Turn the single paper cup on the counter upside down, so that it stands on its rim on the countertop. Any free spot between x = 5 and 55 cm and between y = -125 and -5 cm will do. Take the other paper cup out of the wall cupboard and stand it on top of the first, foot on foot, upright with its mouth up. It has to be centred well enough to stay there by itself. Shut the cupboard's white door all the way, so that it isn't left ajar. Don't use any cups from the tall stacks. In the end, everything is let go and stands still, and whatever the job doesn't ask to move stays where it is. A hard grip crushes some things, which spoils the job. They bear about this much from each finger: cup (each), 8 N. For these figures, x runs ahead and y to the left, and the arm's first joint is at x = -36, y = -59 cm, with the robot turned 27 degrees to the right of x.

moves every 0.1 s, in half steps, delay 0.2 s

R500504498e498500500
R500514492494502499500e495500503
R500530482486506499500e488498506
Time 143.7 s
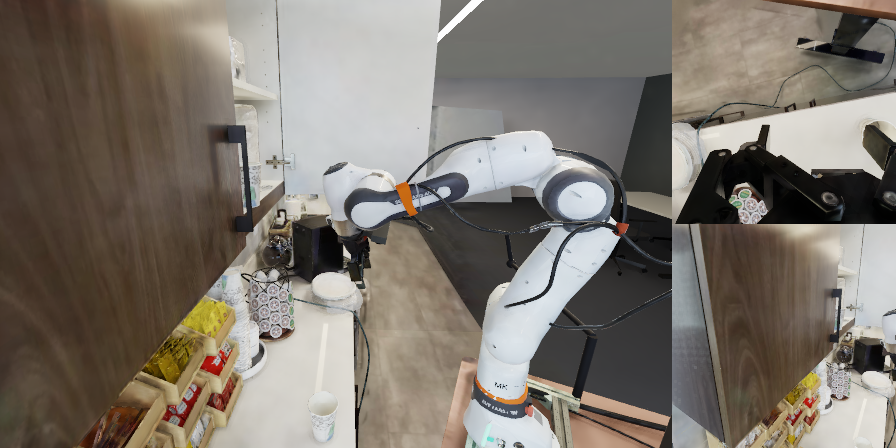C517 R521612463526595518476524406088e613532407

R501550467478510499500e479496510
R502568457470514497500e470496514
R502582447462518497500e463494518
R500592438455522498500e454494522
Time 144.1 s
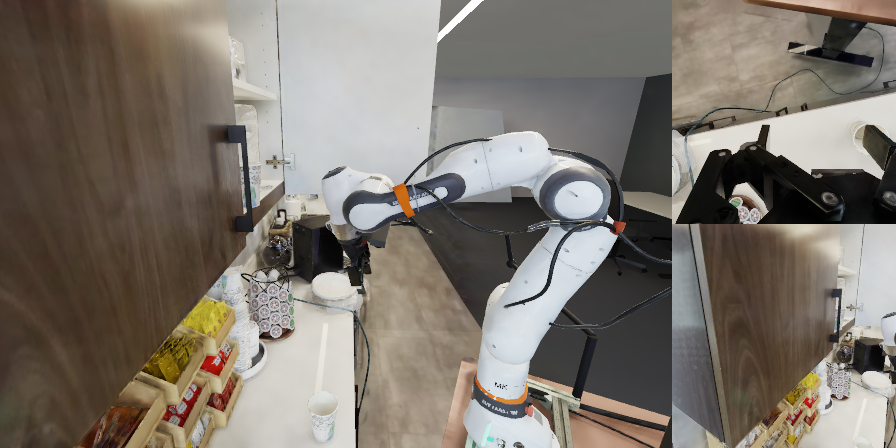C517 R521617460527596511474519405088e612532408

R498598430449528498500e449496527
R493602422445532498500e443496532
R491600416441538499500e440498537
R486596411438542500500e437500541
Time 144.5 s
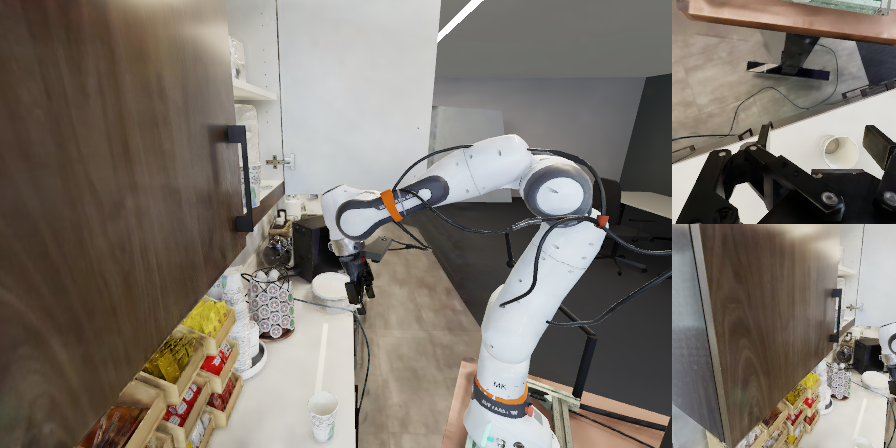C517 R522632447530594481460494408088e605531411

R480590409436548500500e436502547
R473584412436556500500e435506551
R466576418436562500500e434510555
R459570427437568498500e435512559
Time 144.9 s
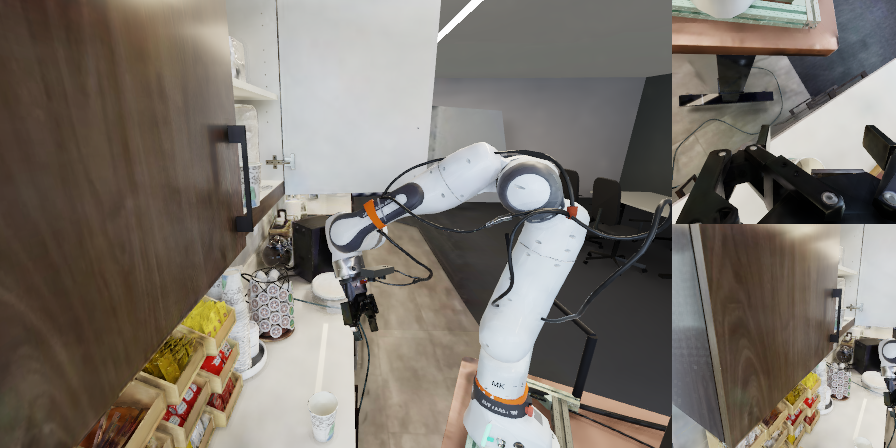C517 R521644433524583450443471423088e597531416

R452564440439572496500e436516563
R447560455442576495500e437520568
R445558471444580493500e441524570
R445558489448584492500e445528571
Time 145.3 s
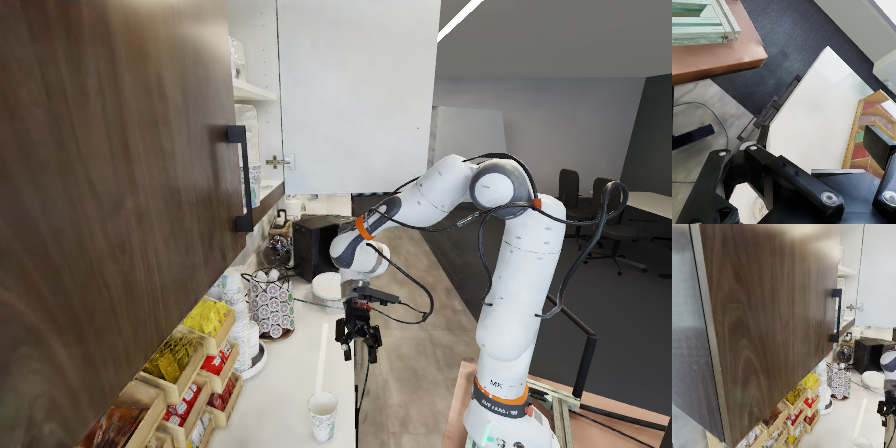C517 R515654420503561421421452461088e588533425

R447560508451586489500e450532573
R452564522454586485500e454534574
R459570534459586482500e458538575
R469576544463584481500e463540573
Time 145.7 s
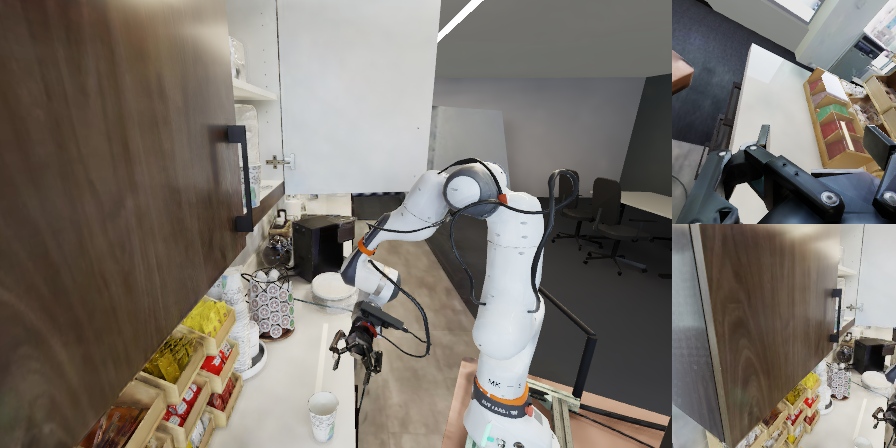C517 R507662417468537413413453511088e579537435

R480580551466582478500e469540573
R493584556469578476500e474542570
R505584559473574475500e478542567
R516584557475570476500e482540561
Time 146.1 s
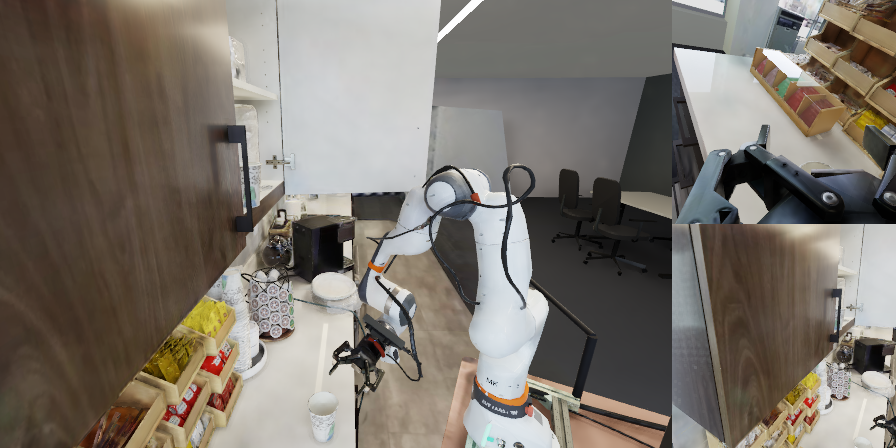C517 R502673423436526428424468556088e574542445

R524582555479564475500e487538557
R532578548481558475500e490536551
R537572543485552476500e494534546
R537564537487544478500e495530540
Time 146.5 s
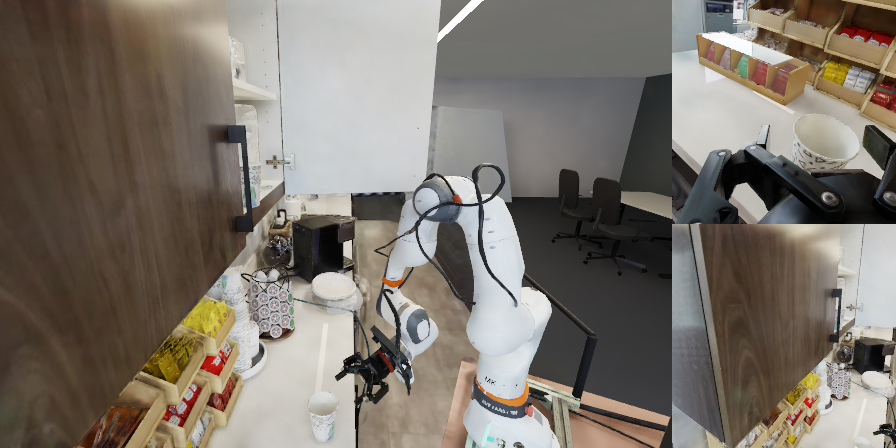C517 R503685431417527451446487583088e571548454

R534554528490536483500e499524533
R528542523493528486500e498520526
R521530517496520491500e500512516
R513516513499512494500e504506509
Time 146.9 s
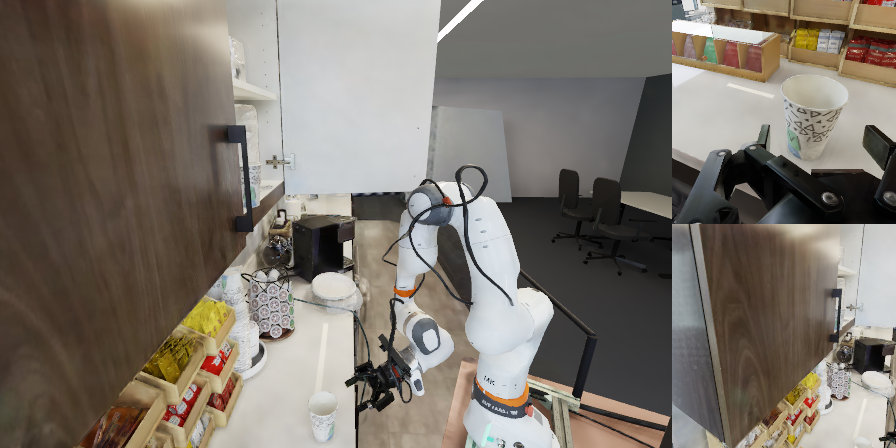C517 R508694436412533467465498593088e569552459

R510508510501506496500
R506504510
R506502508
R504502507
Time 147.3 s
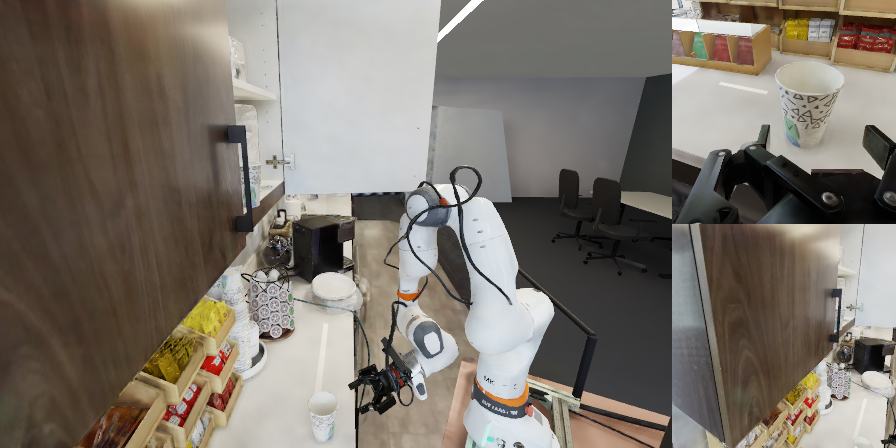C517 R510696437411535471469501595088e569554461

R504502507
R504502507
R503500503
hold
hold
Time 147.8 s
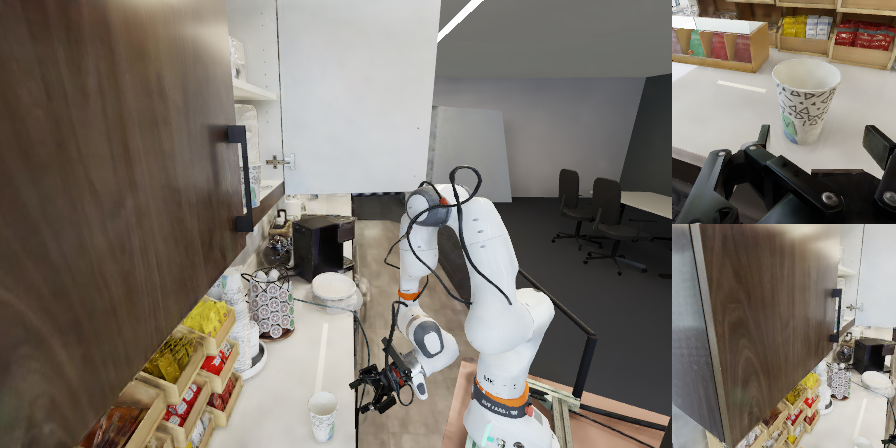C517 R510697438411536472471500596088e569554461

hold
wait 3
R481520496
R460540489
R460544487
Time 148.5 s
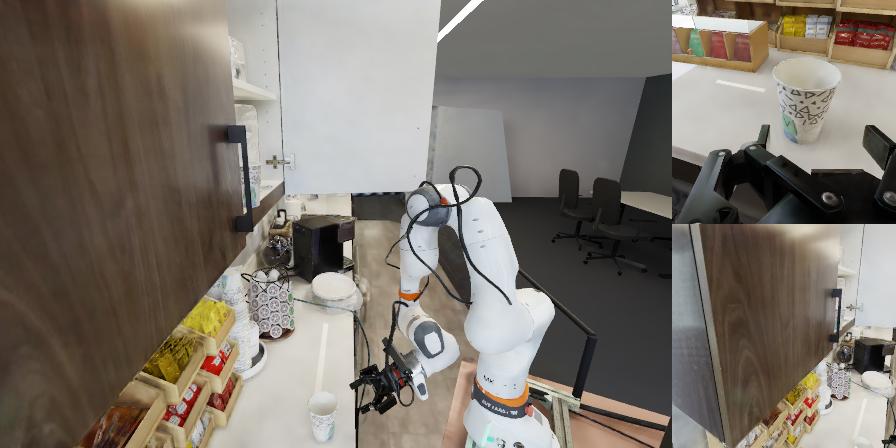C517 R510697437411536473471500596088e569554462

R447560480
R437572477
R447564482
R443560479
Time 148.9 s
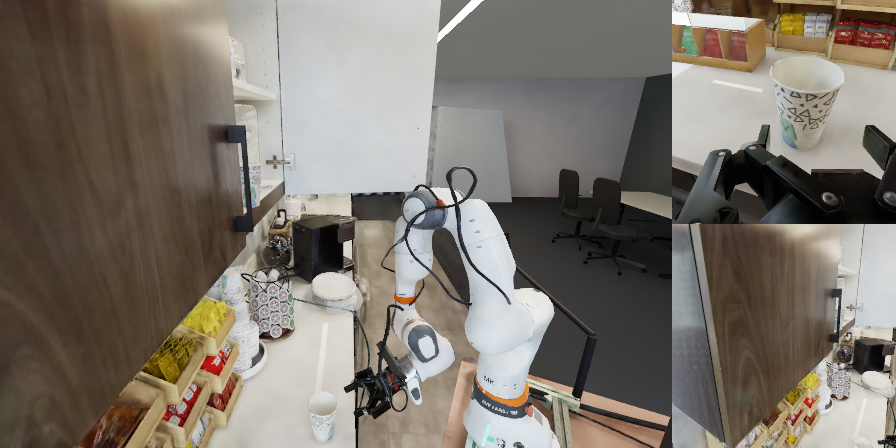C517 R505700436410536474472499596088e566557463

R445552481
R447546482
R458538486
R464534486
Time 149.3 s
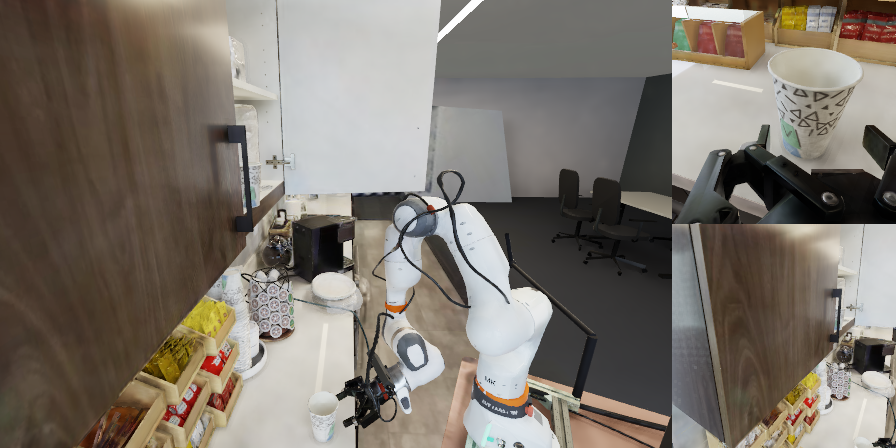C517 R497706434410536474472500596088e560564465

R468532488
R470530489
R472528489
R474526490
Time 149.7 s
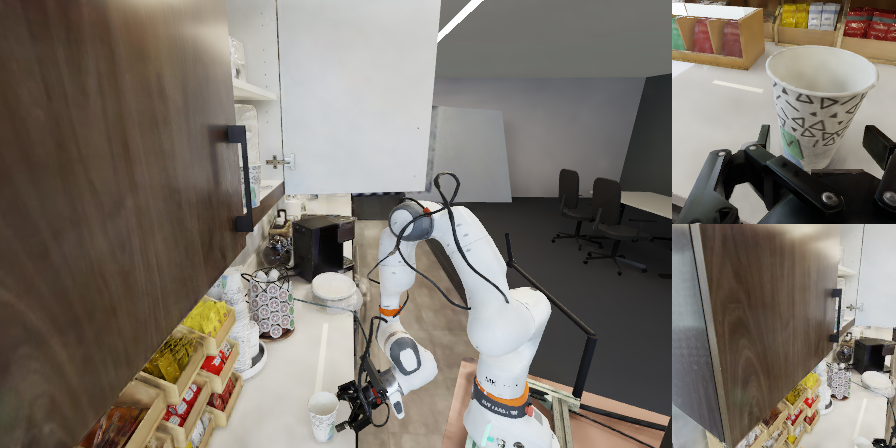C517 R493708432411536473471500596088e557566465

R476526490
R476526488
R476526488
R482524490
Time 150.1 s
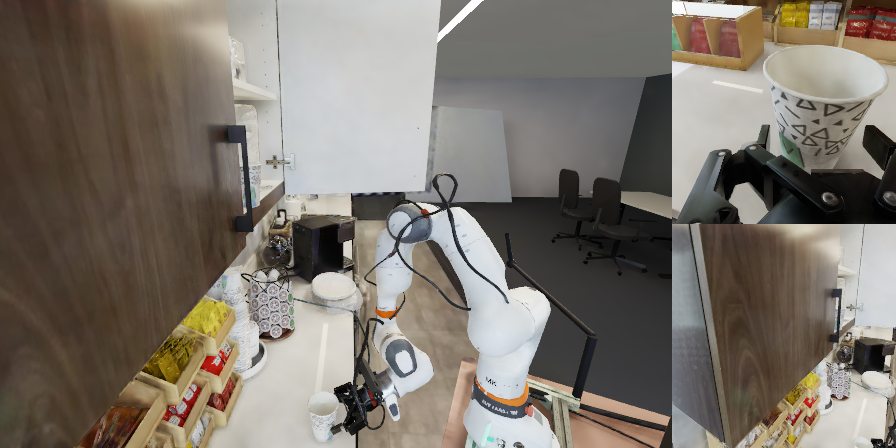C517 R490710432411536473471500596088e556568465

R487522493
R491520494
R493520494
R493518494
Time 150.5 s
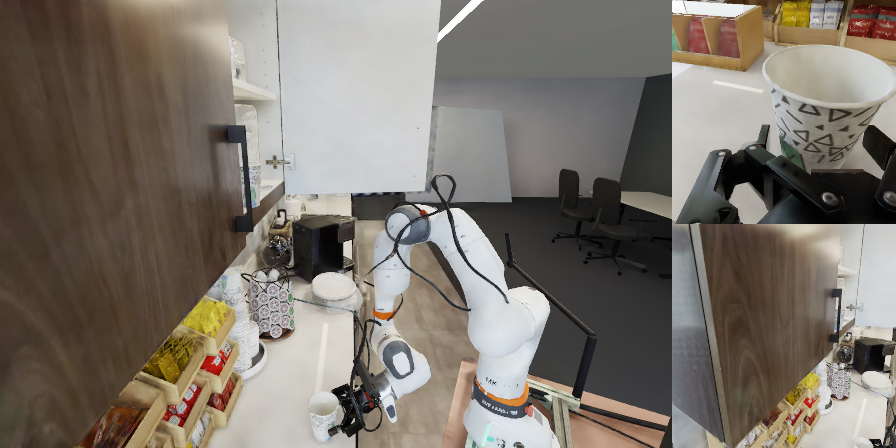C517 R488710431411536473471500596088e555569465

R493518494
R493516494
R497512497
R498508500
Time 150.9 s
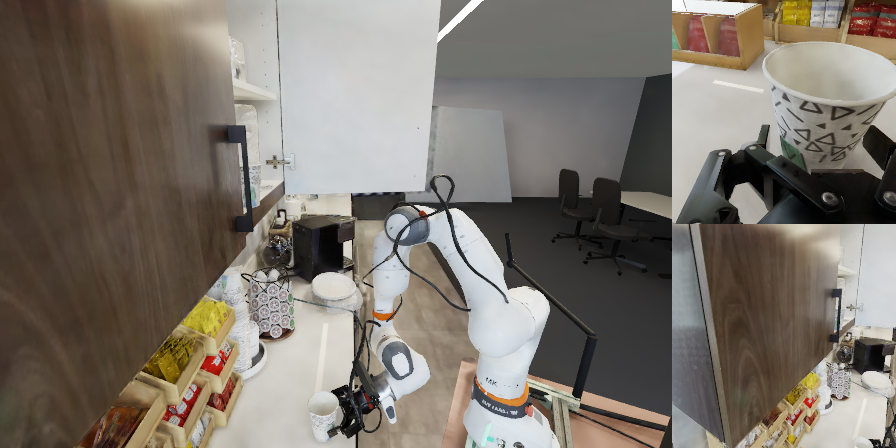C517 R487711431411536473471500596088e554570465

R501504502
R503500505
R503498505
R501496502
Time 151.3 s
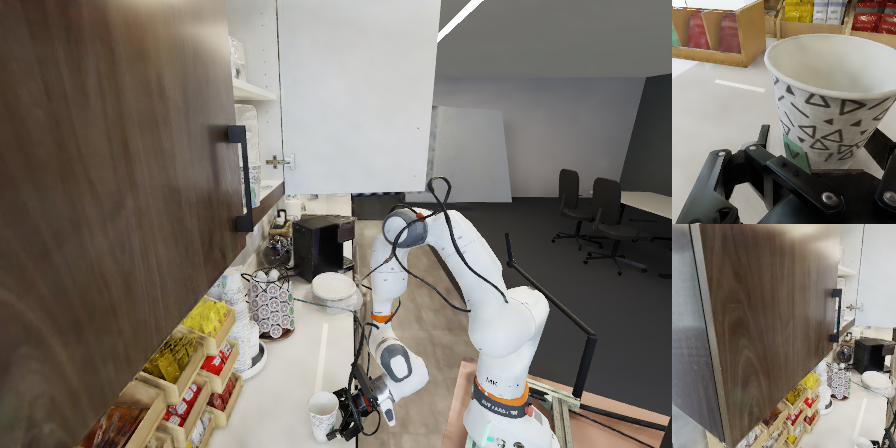C517 R487713430411536472471500596088e553571465

R500496500
R500494498
R500494498
R500494498
R500494500
R500494500
R500494500
R500494500
R500494500
R500494500
R500494500
R500496498
R502496499
R503498497
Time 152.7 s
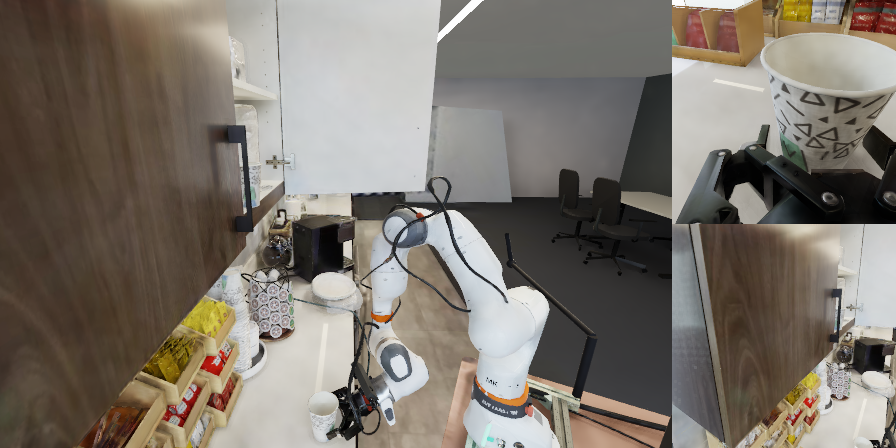C517 R487713431411536473471500596088e553571465

hold
hold
hold
R498498500500500500485
R498498500500500500485
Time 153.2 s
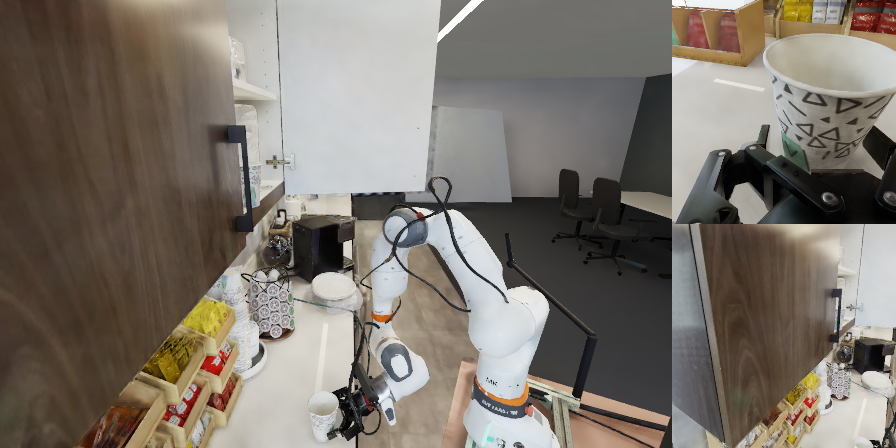C517 R487713430411537473471500596088e553571465

R498498500500500500488
hold
hold
hold
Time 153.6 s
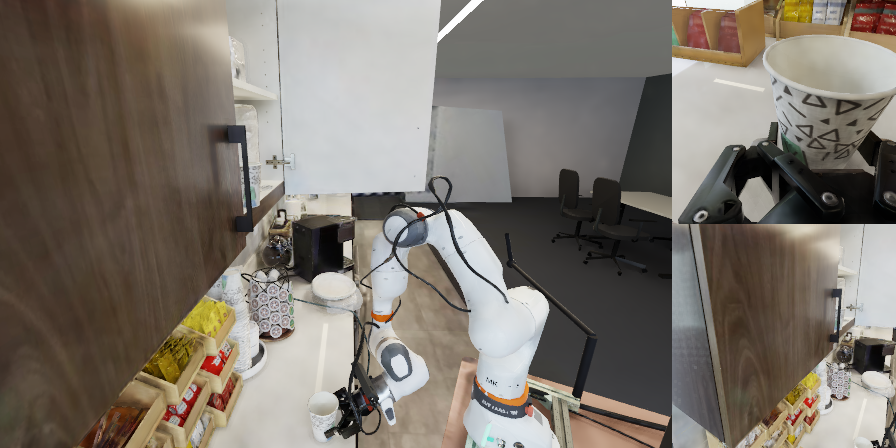C517 R487713430411536473470500596073e553570465

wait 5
R501456502
R501412504501500502500
R504398519517498508500
R508400537530494513500
R513416548542492516500
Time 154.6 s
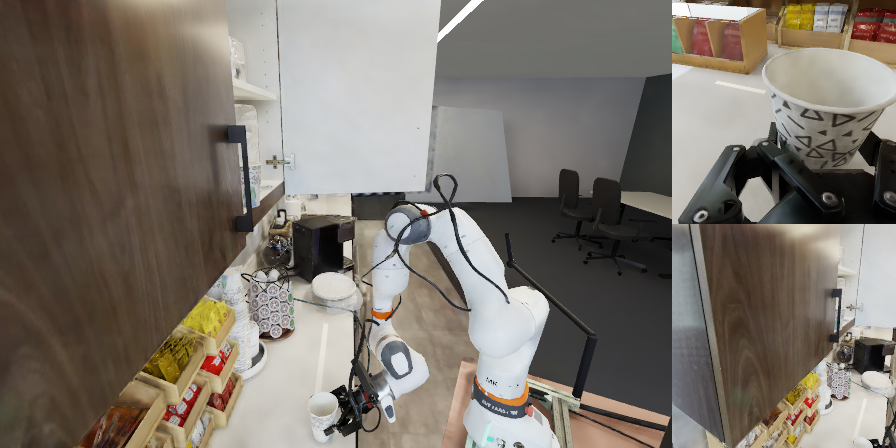C517 R486708430411535472470499595073e555567463

R516430553547490517500
R518440554549490519500
R517444551550488522500
R515442551550486524500
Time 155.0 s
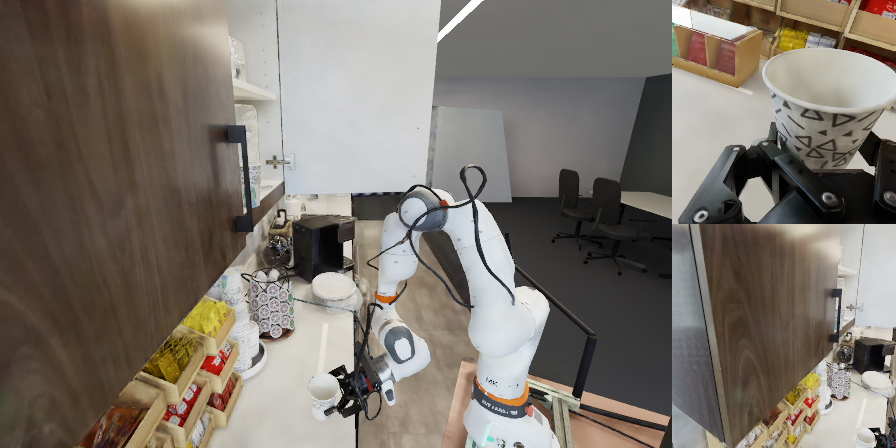C517 R486695435409533475467479592073e561555456

R515442549550486524500
R512456536537490519500
R511472523522494513500
R508484510511496507500
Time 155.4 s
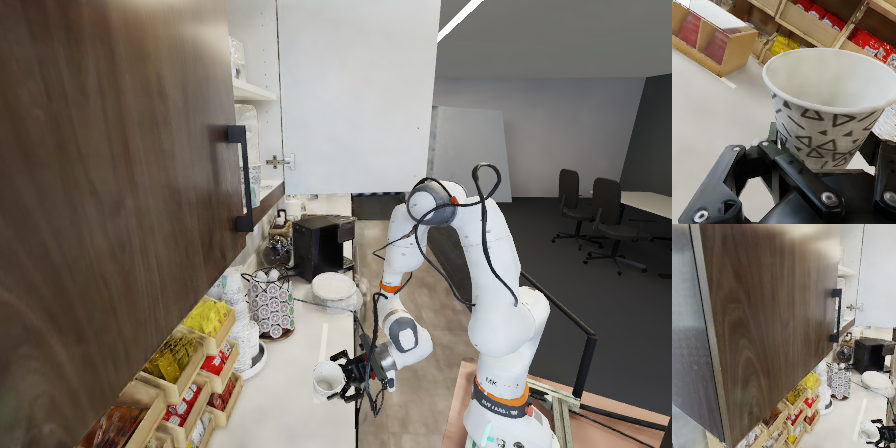C517 R488688442408530477465455582073e566550453

R507494504507498506500
R505496503505498505500
R505498505503498505500
R504498507
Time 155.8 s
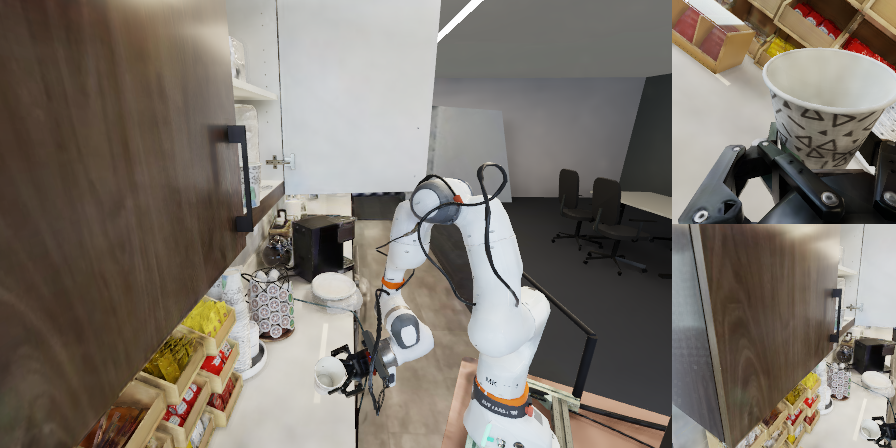C517 R488685444407529477465450579073e568548452

R504500507
R501502504
hold
R499504498
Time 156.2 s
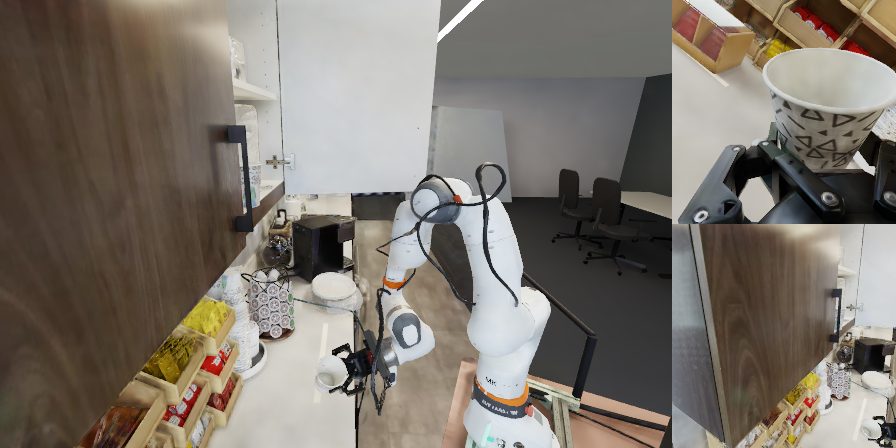C517 R489685444407528477465448578073e568548452

R499504498
R499504498
R499504498
R499504498
R499504498
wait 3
